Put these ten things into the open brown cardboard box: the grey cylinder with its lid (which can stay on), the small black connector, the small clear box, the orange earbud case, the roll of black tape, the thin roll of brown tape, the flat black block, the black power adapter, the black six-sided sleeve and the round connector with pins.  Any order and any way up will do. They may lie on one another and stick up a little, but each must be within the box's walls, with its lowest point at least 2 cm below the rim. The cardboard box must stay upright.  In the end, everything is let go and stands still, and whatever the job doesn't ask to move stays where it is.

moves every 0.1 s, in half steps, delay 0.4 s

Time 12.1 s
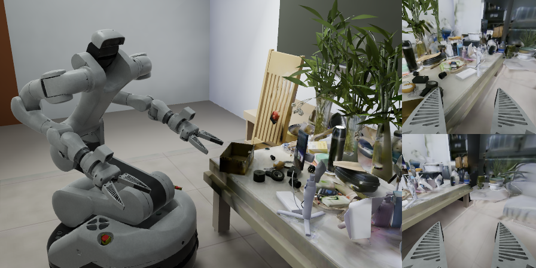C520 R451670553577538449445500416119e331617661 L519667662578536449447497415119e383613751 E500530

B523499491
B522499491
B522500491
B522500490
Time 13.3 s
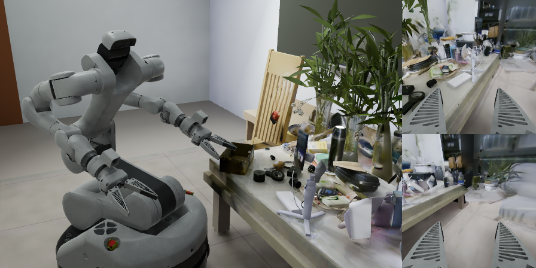C520 R457670542574538445441500420119e344617657 L532667647575536445442497419119e401613744 E500530

B522500490
B522500490
B522500491
B522499491
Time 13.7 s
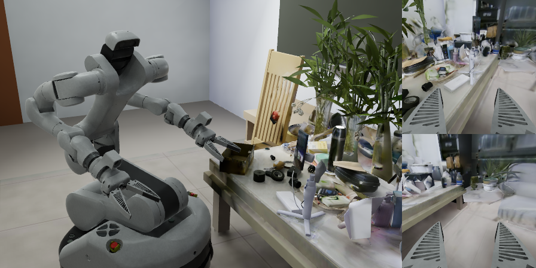C520 R459670538573538444439500421119e348617656 L536667642574536444440497420119e407613741 E500530

B522499491
B522499490
B522499490
B522500490
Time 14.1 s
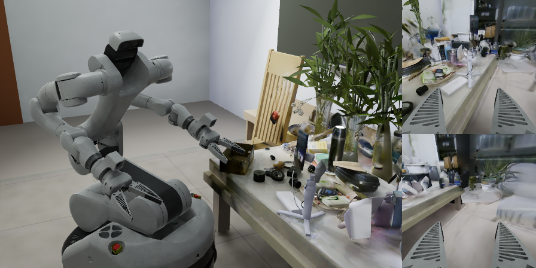C520 R461670535572538442438500422119e353617654 L540667637573536442439497421119e413613739 E500530

B522500491
B522500491
B523499491
B523499490
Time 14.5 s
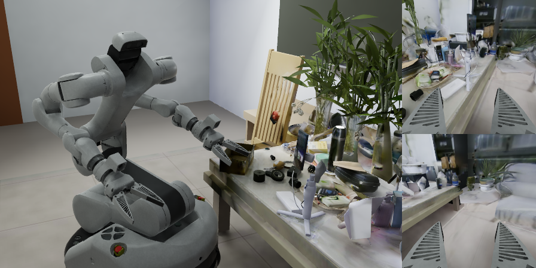C520 R463670531571538441436500423119e357617652 L544667632572536441437497422119e418613736 E500530

B523499490
B523499490
B522500491
B522500491
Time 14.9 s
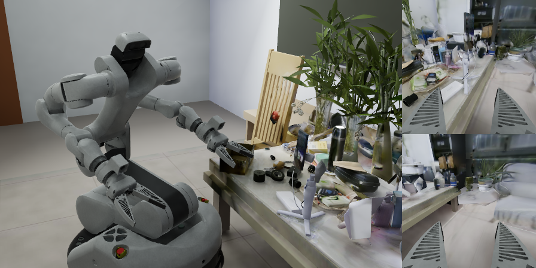C520 R465670527570538440435500424119e361617651 L547667626571536440436497423119e424613733 E500530

B522500491
B522499490
B522499490
B522499490
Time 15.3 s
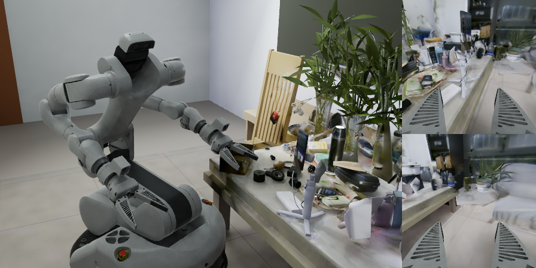C520 R466670523569538438433500425119e365617649 L551667621570536438435497424119e430613730 E500530

B522499491
B522500491
B522500491
B523500491
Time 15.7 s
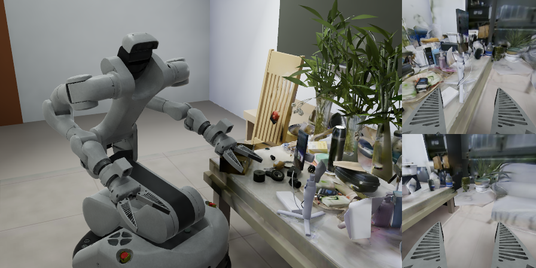C520 R468670520568538437432500427119e369617647 L554667615568536437433497426119e435613726 E500530

B523500490
B523499490
B522499490
B522499491
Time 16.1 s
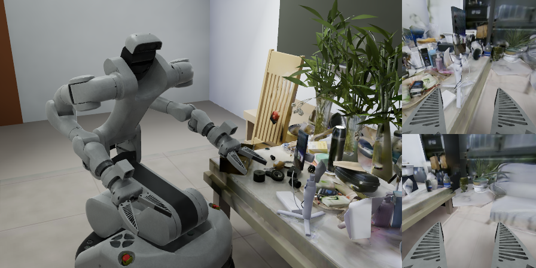C520 R470670515566538436430500428119e373617644 L558667609567536436432497427119e441613723 E500530

B522500491
B522500491
B522500490
B522500490
